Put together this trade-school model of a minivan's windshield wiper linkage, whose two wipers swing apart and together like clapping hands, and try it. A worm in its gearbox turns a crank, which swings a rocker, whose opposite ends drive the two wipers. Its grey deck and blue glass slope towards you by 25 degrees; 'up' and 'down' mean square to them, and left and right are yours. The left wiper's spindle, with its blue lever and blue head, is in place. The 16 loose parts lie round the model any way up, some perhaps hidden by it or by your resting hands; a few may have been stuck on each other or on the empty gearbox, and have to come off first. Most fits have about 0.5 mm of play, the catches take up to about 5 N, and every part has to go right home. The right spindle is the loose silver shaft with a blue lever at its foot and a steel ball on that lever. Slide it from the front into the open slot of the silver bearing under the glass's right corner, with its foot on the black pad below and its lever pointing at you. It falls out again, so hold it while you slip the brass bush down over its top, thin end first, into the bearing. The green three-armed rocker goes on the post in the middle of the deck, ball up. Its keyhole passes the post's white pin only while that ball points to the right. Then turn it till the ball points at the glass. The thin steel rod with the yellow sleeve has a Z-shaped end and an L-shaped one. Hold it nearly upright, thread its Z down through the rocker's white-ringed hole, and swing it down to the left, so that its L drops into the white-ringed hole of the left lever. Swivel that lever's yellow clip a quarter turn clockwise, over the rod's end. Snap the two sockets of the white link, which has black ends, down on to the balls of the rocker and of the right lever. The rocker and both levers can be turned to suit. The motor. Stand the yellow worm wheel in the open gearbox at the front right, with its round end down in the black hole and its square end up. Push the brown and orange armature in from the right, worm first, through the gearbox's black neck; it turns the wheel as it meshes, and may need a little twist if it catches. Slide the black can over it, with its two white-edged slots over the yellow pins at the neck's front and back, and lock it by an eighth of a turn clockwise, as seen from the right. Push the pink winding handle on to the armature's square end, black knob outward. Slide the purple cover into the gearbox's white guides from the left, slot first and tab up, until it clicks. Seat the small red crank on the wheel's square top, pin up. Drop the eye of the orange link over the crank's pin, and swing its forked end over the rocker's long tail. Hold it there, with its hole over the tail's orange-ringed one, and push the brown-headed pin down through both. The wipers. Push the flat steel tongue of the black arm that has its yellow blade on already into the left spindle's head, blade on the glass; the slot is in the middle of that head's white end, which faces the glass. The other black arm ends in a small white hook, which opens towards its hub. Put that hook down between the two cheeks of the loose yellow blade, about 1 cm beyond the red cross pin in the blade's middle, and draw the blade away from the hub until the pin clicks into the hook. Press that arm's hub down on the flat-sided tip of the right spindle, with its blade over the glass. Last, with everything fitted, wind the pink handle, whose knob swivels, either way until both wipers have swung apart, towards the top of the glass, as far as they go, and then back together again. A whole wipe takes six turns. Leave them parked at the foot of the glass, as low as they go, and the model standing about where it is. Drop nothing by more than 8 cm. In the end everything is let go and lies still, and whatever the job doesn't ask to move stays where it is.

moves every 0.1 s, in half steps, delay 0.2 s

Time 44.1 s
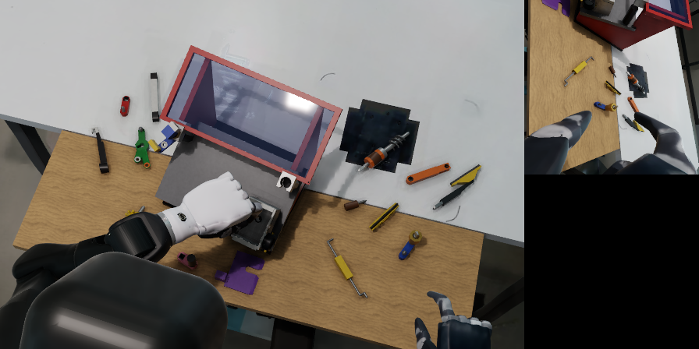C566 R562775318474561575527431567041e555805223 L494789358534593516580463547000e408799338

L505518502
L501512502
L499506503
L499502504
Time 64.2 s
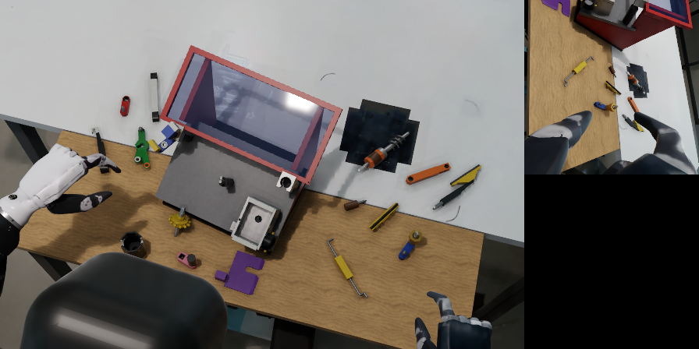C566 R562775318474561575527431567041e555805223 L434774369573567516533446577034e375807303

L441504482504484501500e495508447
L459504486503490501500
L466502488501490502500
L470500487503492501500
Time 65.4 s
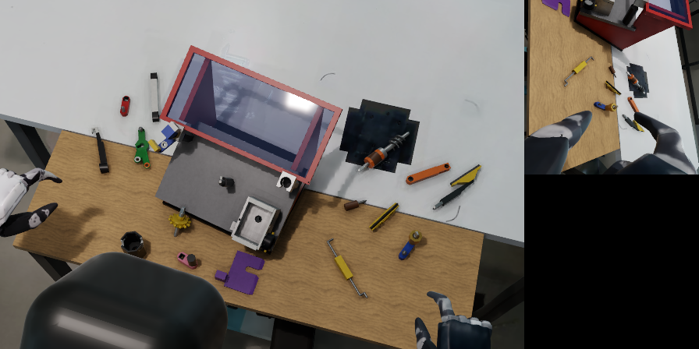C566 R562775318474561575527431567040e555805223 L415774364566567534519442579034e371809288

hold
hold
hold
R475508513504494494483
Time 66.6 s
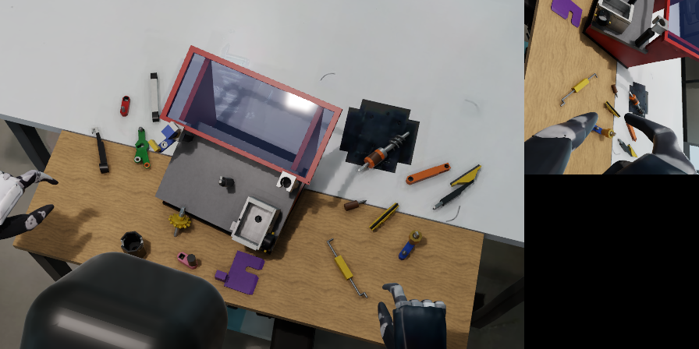C566 R545782326473562573508426566025e547811230 L414774363565567535518442579034e371808286

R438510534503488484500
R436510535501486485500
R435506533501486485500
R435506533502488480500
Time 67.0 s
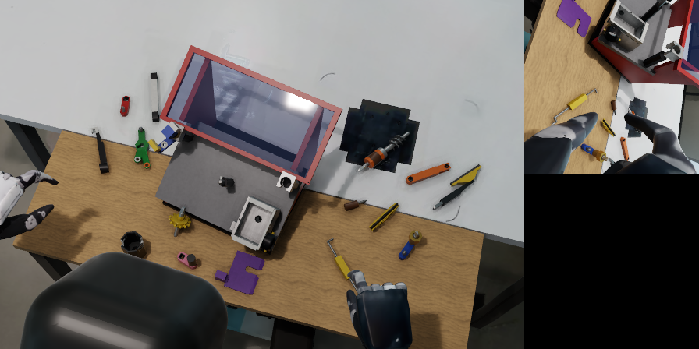C566 R533785331473565571495426567025e544814236 L414774363565567535518442579034e371809286

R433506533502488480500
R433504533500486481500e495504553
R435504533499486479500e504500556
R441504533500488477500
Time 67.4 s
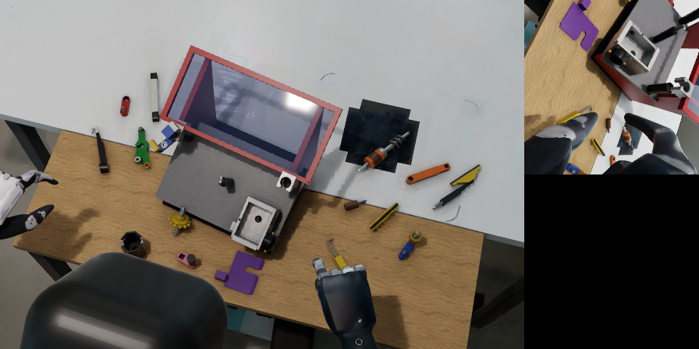C566 R520789337476570567478429567025e540816246 L414774363565567535518442579034e371809286

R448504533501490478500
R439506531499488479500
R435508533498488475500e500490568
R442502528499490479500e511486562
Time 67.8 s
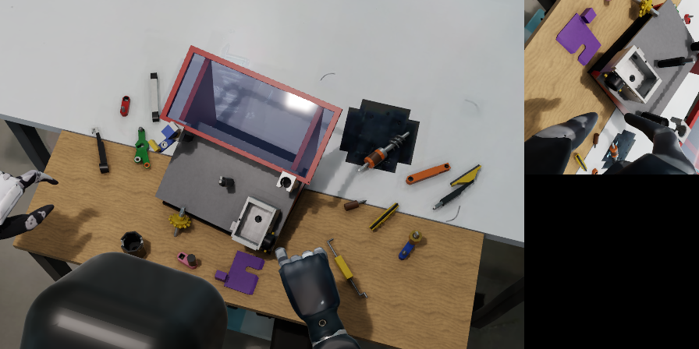C566 R508792343482575564462435566025e539816256 L414774363565567535518442579034e371809286

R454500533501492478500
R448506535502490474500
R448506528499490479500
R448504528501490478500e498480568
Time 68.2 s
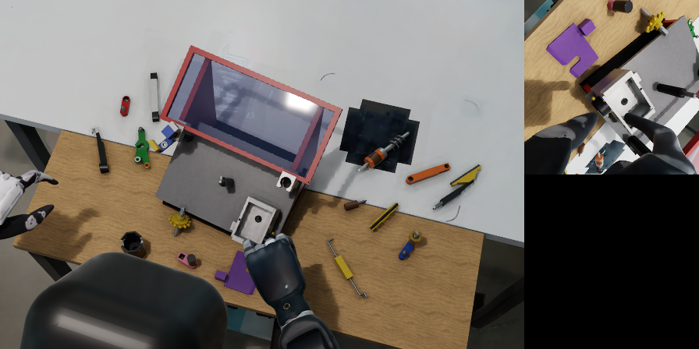C566 R496795347491579561447445564025e538814267 L414774363565567535518442579034e371809286

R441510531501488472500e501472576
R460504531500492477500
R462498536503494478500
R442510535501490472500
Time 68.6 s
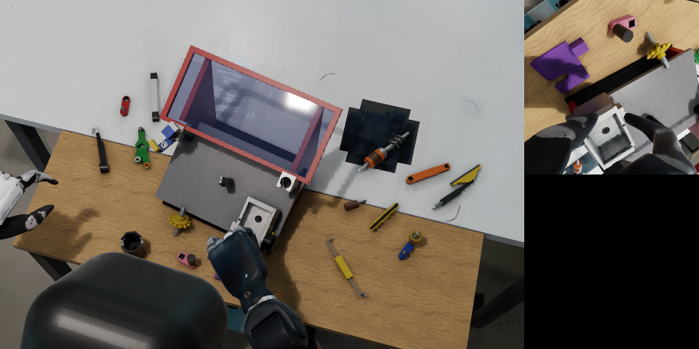C566 R485800352501581558432458560025e536811279 L414774363565567535518442579034e371809286

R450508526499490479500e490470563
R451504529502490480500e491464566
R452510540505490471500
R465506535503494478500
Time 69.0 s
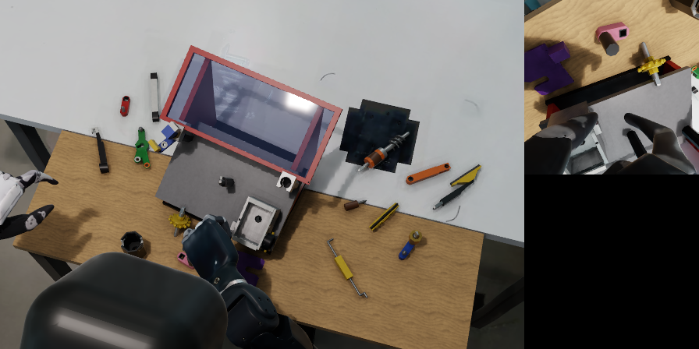C566 R475803356509581558423469556025e532807288 L414774363565567535518442579034e371809286

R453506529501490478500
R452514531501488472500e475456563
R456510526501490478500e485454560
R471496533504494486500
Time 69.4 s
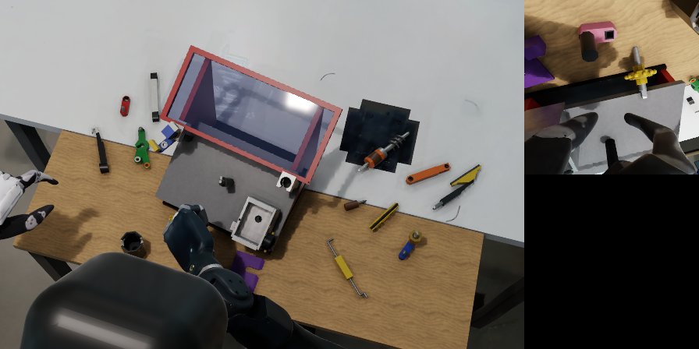C566 R468807362520579559415483551024e528802297 L414774363565567535518442579034e371809286

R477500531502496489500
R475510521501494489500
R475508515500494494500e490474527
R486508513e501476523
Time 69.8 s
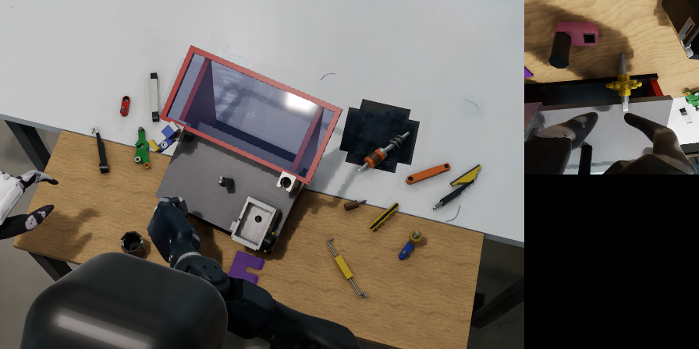C566 R463810367526576560412493548024e525796305 L414774363565567535518442579034e371809286

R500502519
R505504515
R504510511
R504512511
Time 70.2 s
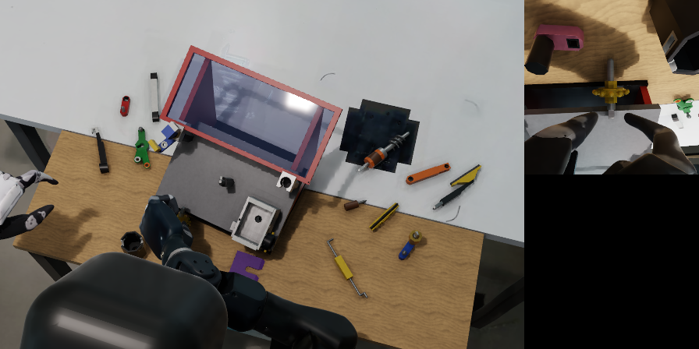C566 R459812369526575560411495545024e524793308 L414774363565567535518442579034e371809286

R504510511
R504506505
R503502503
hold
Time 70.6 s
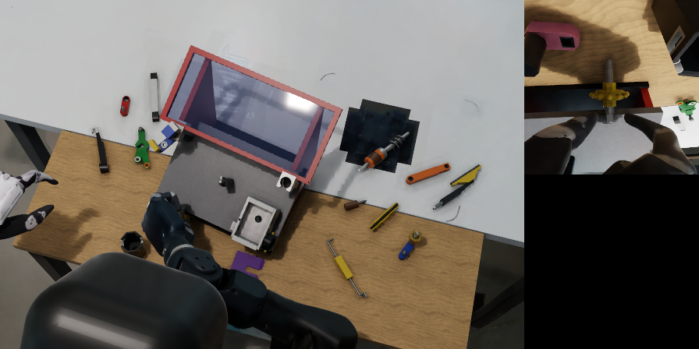C566 R460814371526576560411495545024e525793309 L414774363565567535518442579034e371809286

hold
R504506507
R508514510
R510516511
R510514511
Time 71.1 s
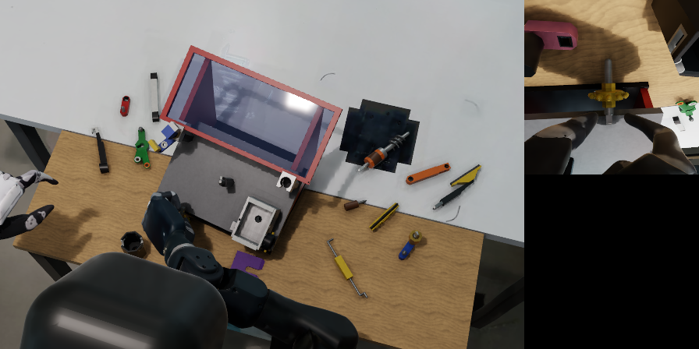C566 R460814371526576560411495545024e525793308 L414774363565567535518442579035e371809286

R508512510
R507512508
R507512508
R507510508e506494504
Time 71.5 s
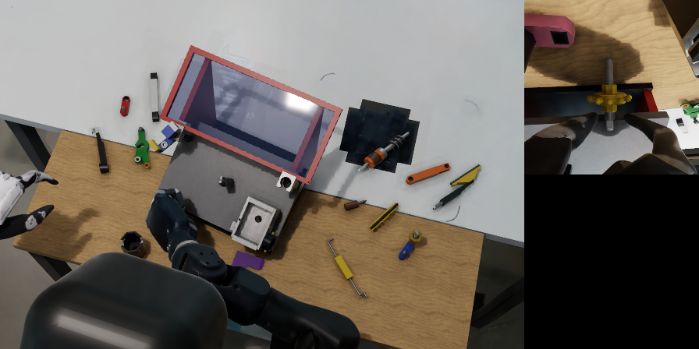C566 R461817374526576560411495545024e525793308 L414774363565567535518442579035e371809286

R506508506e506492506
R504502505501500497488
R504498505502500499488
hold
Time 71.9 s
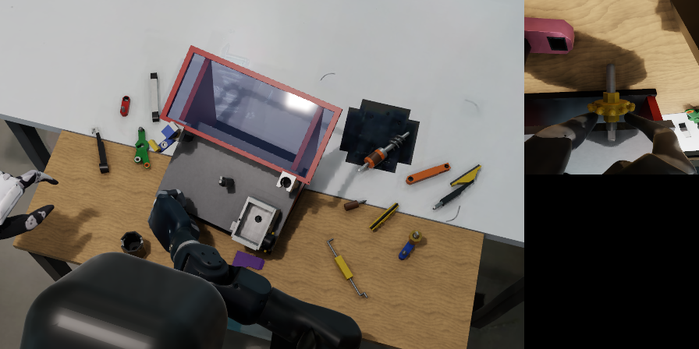C566 R462819374526575560411495545021e526793309 L414774363565567535518442579035e371809286

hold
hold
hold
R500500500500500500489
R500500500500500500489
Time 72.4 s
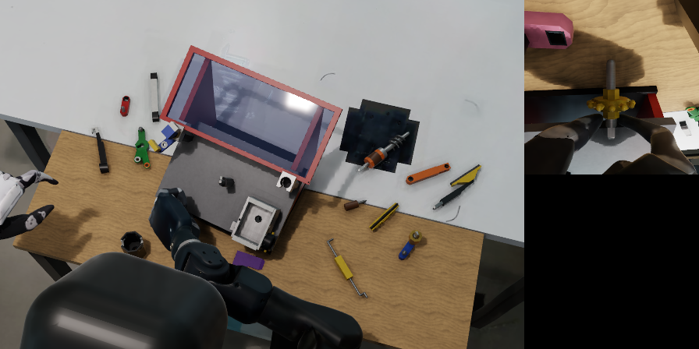C566 R462819375526575561411495545013e526792309 L414774363565567535518442579035e371809286

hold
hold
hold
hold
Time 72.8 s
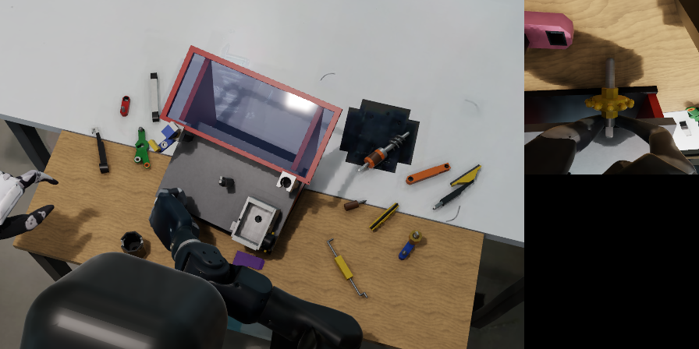C566 R462819375526575560411495545006e527792309 L414774363565567535518442579035e371809286

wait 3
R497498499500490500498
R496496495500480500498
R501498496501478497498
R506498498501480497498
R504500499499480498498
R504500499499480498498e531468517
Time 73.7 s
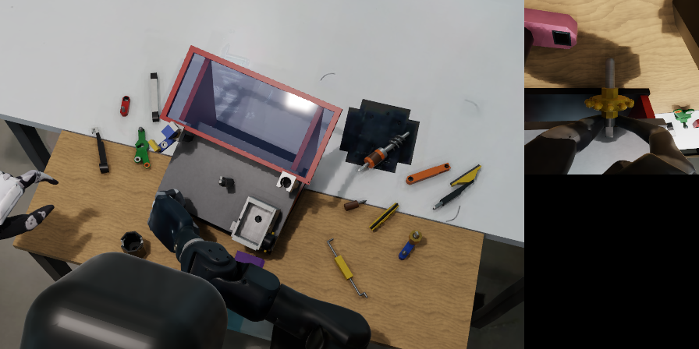C566 R461818374518575563406494534006e530790310 L414774363565567535518442579035e371809286

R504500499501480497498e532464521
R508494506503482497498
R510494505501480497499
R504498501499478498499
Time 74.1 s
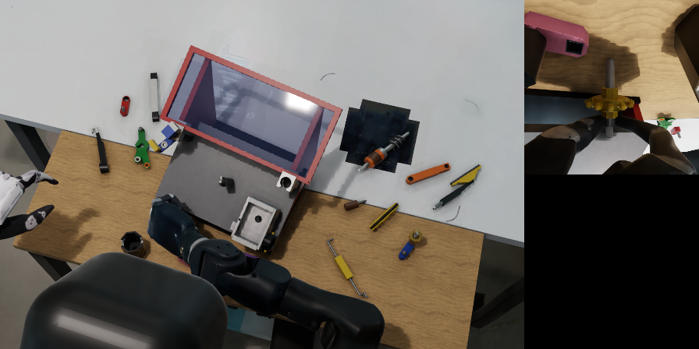C566 R459819372508575565402494519006e535786312 L414774363565567535518442579035e371809286

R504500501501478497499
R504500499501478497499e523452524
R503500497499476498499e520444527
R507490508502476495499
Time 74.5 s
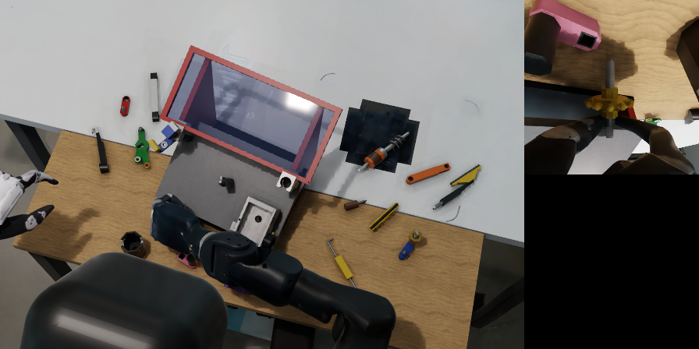C566 R458819371495575565400493501006e539780315 L414774363565567535518442579035e371809286

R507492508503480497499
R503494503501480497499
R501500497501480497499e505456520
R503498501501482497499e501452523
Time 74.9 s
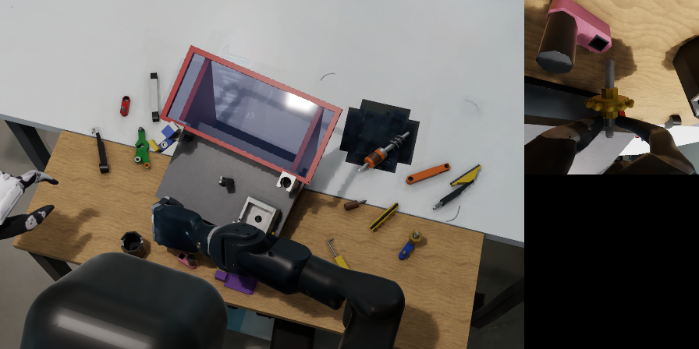C566 R458818371486575564401493487006e542774318 L414774363565567535518442579035e371809286

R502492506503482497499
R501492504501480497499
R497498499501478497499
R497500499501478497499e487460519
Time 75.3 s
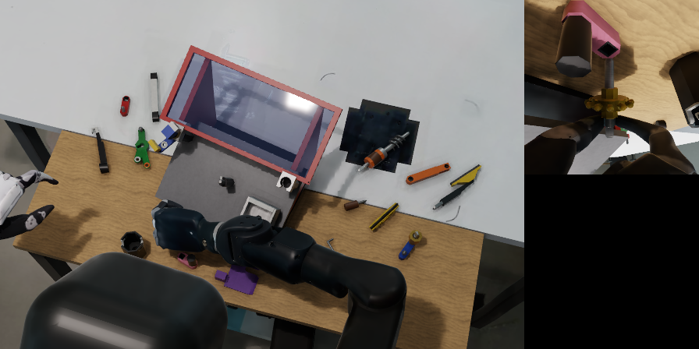C566 R457818369478575562404493473006e542767321 L414774363565567535518442579035e371809286

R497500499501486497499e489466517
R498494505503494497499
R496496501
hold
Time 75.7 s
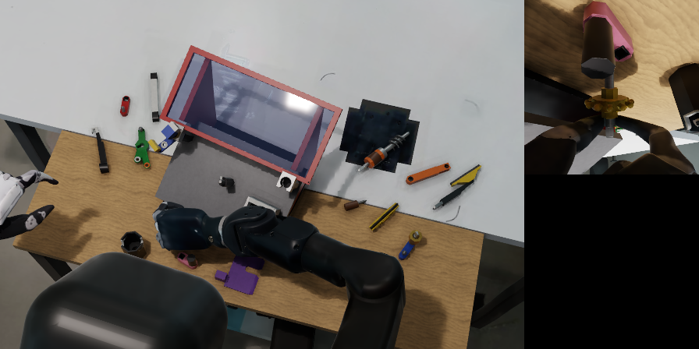C566 R458819369472575560408495462006e541762323 L414774363565567535518442579035e371809286

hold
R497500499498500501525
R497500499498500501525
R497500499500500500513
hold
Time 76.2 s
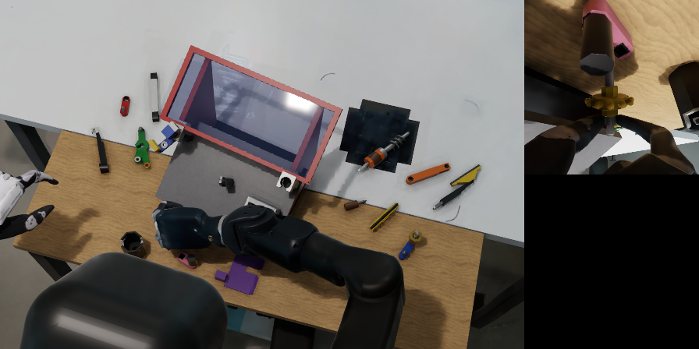C566 R458818369471575560408495462014e540762323 L414774363565567535518442579035e371809286

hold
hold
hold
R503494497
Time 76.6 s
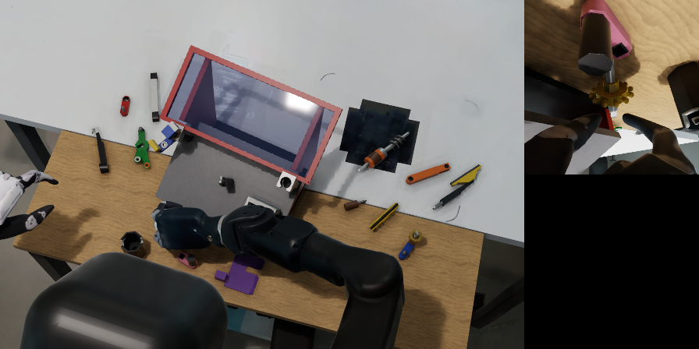C566 R457818369471575560408495462020e540762324 L414774363565567535518442579035e371809286

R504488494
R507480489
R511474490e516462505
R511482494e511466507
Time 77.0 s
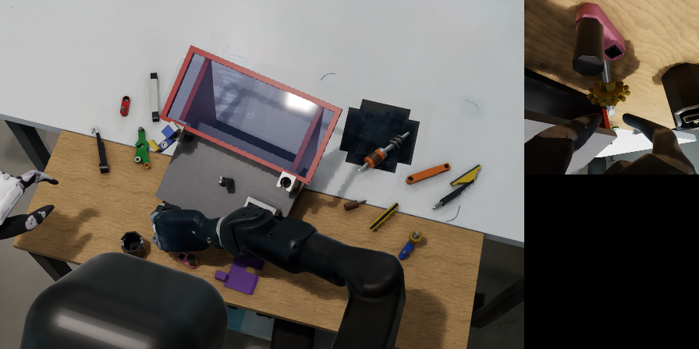C566 R457817368471575559408495461020e541761324 L414774363565567535518442579035e371809286

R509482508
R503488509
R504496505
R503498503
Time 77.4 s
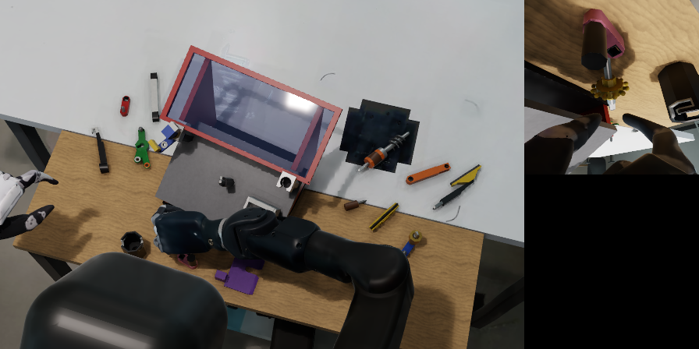C566 R458815366471576559408495461020e542757324 L414774363565567535518442579035e371809286

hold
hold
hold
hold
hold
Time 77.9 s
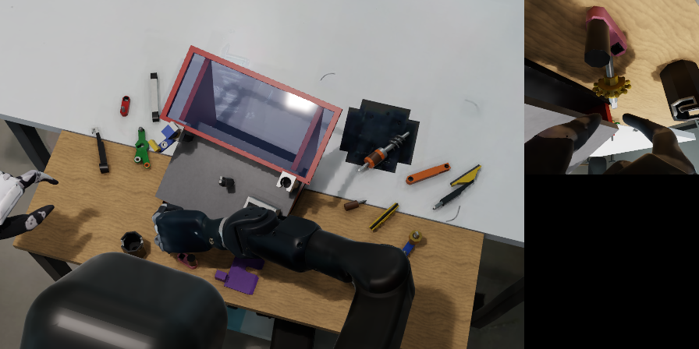C566 R458815366472576559408495461020e543756324 L414774363565567535518442579035e371809286

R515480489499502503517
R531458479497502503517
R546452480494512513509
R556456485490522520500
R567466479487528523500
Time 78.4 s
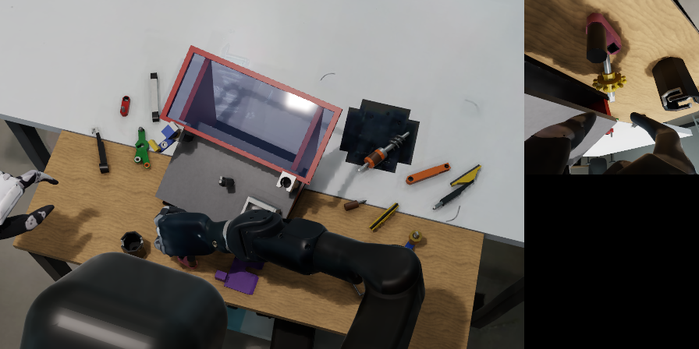C566 R460809363470576558408491463033e548755323 L414774363565567535518442579035e371809286

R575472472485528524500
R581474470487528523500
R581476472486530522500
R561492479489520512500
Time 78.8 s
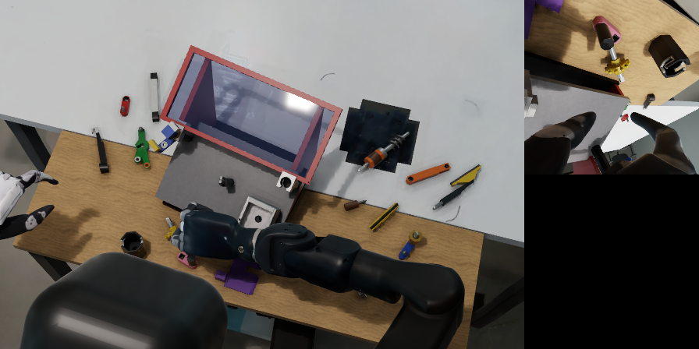C566 R470799359466574558406473479034e561755315 L414774363565567535518442579035e371809286

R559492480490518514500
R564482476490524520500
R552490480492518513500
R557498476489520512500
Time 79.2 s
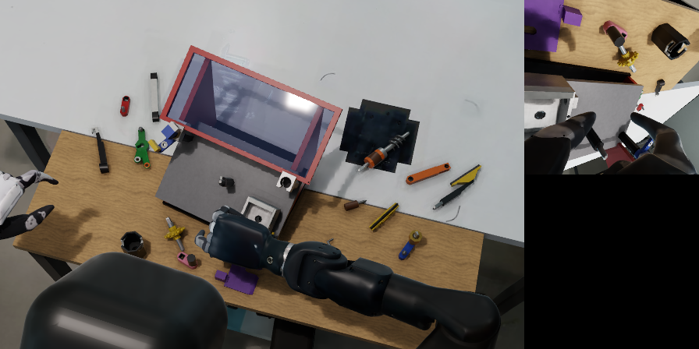C566 R482793355464573558410457497034e573757304 L414774363565567535518442579035e371809286

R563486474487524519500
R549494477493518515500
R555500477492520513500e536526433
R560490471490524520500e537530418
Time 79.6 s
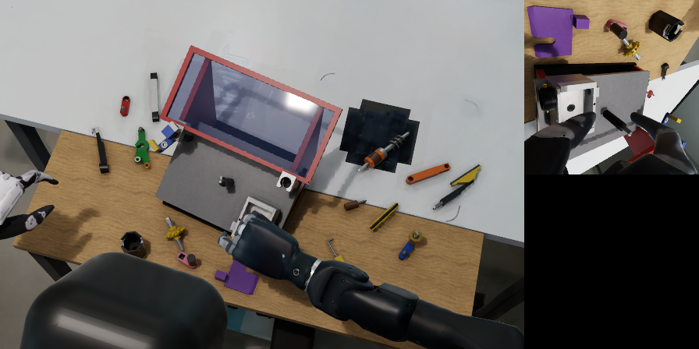C566 R492790351465573559415449512034e581759293 L414774363565567535518442579035e371809286

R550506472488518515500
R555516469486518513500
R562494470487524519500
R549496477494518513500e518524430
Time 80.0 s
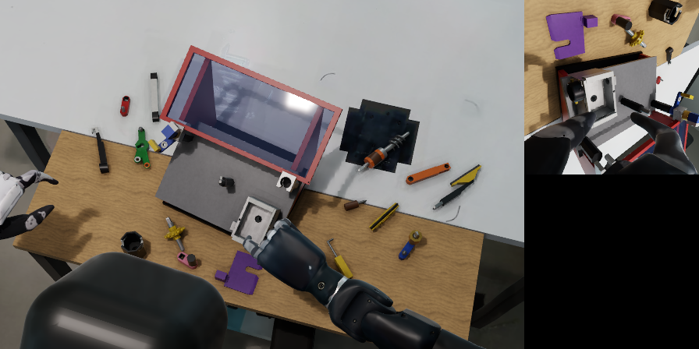C566 R499787348463571560423441523034e586762283 L414774363565567535518442579035e371809286

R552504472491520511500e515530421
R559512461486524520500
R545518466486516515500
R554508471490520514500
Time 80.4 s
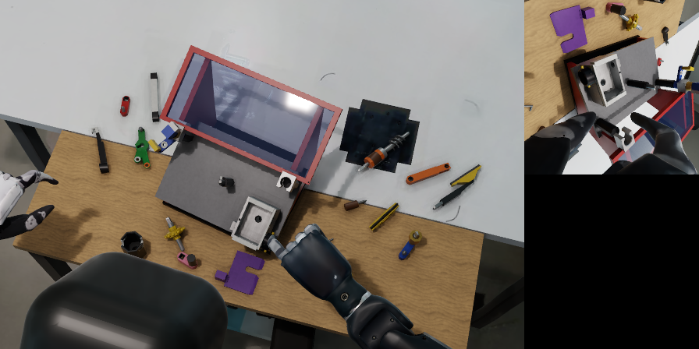C566 R509783345463569563434433535034e589764272 L414774363565567535518442579035e371809286

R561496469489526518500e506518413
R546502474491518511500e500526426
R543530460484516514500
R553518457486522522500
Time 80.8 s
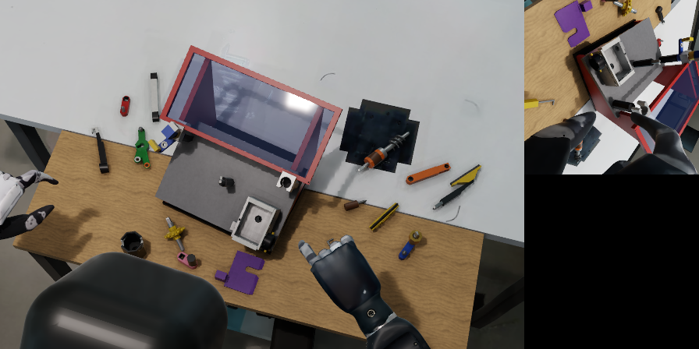C566 R521779341466567566449428547034e592766257 L414774363565567535518442579035e371809286

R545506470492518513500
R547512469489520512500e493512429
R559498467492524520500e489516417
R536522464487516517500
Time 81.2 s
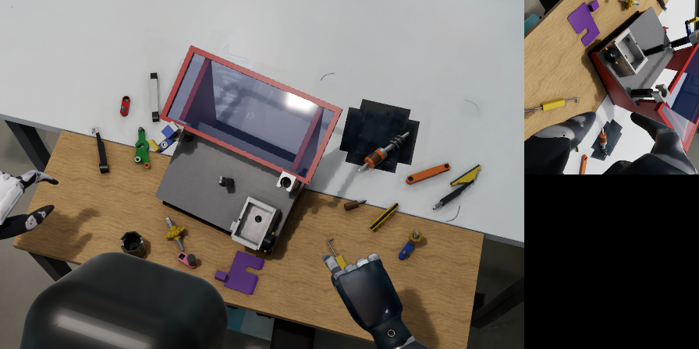C566 R528779336466566567462425555034e592766247 L414774363565567535518442579035e371809286

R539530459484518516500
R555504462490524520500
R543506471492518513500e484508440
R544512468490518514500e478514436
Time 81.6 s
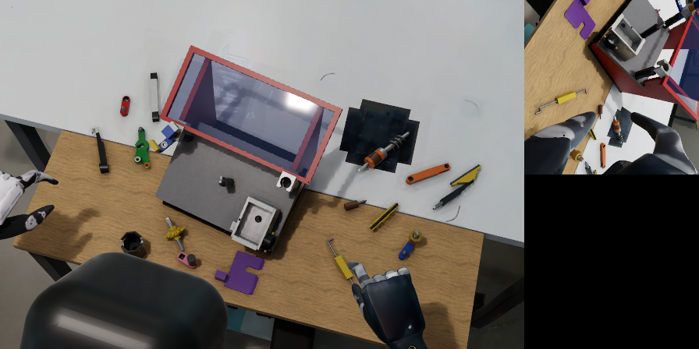C566 R537778331466564569481424562034e591767235 L414774363565567535518442579035e371809286

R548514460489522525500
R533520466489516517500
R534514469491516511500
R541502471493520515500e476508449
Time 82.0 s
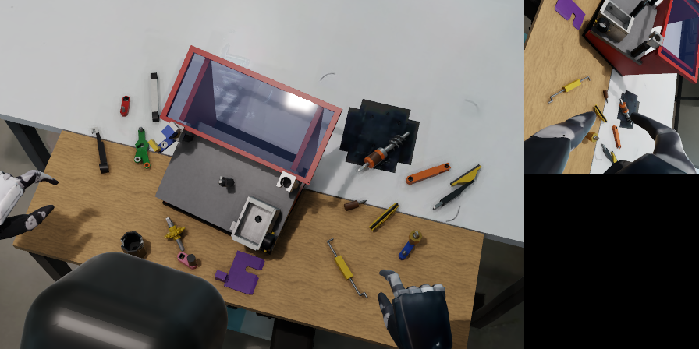C566 R547776326469563571498424566034e588767224 L414774363565567535518442579035e371809286

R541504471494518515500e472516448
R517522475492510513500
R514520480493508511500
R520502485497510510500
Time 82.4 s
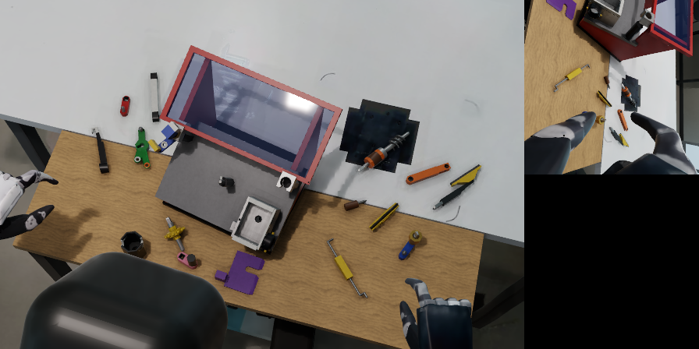C566 R555774322472562573512426567034e585766217 L414774363565567535518442579035e371809286

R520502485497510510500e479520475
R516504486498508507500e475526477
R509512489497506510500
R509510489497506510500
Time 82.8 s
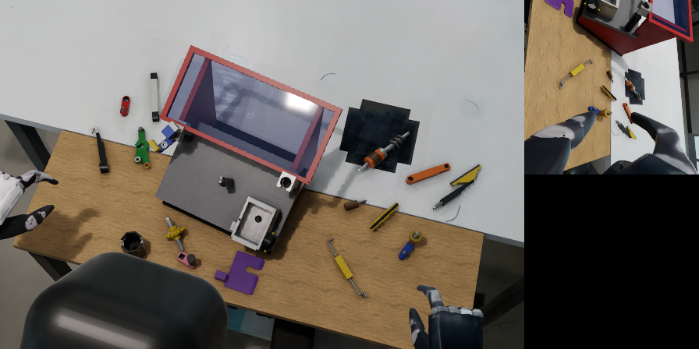C566 R559773320474562574519428567034e583767213 L414774363565567535518442579035e371809286

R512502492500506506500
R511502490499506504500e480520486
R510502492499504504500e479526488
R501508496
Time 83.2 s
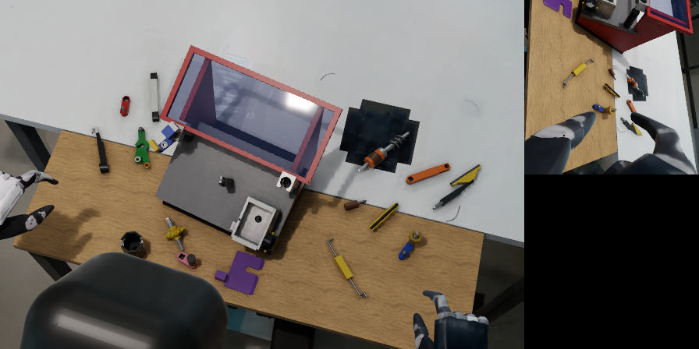C566 R562773318474561575525429566034e581769210 L414774363565567535518442579035e371809286

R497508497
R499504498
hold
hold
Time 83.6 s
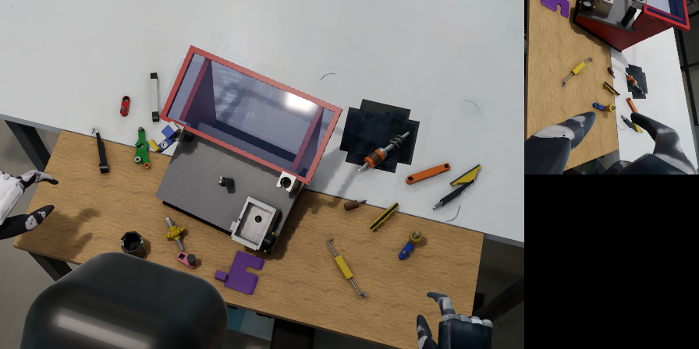C566 R562774318474561575527430566034e579772209 L414774363565567535518442579035e371809286

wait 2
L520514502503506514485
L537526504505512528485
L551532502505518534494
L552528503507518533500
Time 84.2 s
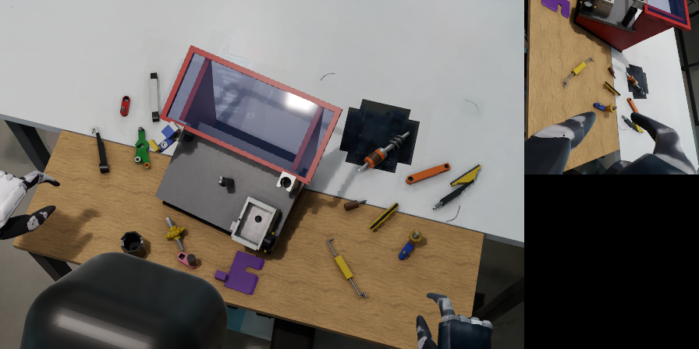C566 R562774318473561575527430566034e579772209 L415776363562571534522443579029e371808287

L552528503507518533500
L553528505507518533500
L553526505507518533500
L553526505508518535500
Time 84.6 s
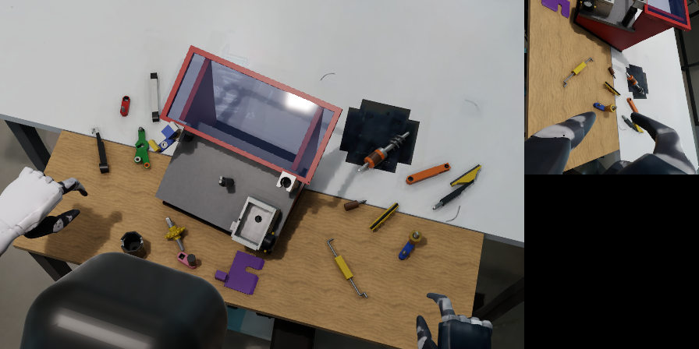C566 R562774318473561575527430566034e579772209 L425783364547583531544448573026e370807293

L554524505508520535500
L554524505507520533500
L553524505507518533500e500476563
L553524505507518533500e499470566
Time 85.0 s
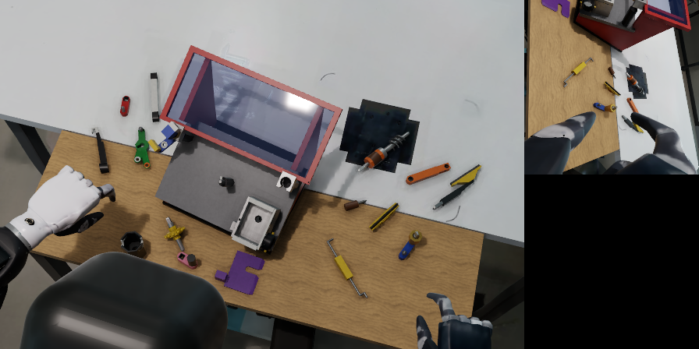C566 R562774318473561575527430566034e579772209 L434790365529591529563459566026e372806303

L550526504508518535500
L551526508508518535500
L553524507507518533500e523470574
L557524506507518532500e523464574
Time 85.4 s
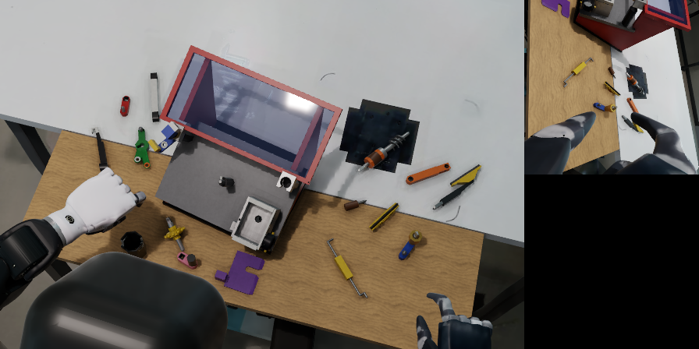C566 R562774318473561575527430566034e579772209 L443797365509595531578474556026e374802315

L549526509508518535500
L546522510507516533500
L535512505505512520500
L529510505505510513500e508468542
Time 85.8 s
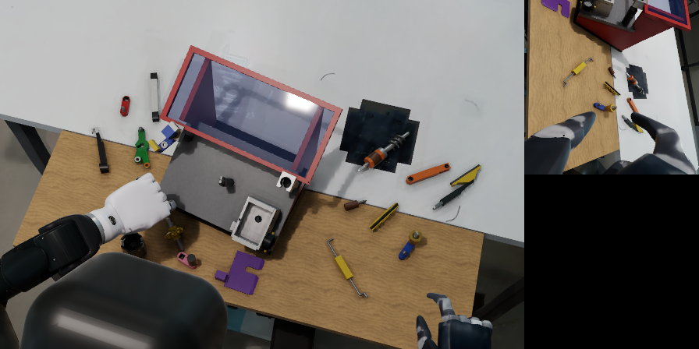C566 R562774318473561575527430566034e579772209 L452803366490593534588492546026e380798327

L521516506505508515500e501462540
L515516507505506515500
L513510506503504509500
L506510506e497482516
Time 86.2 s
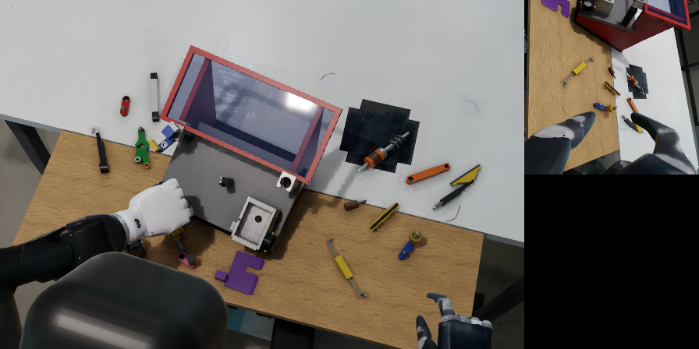C566 R562774318473561575527430566034e579772209 L458807366482591537592501540026e384794334

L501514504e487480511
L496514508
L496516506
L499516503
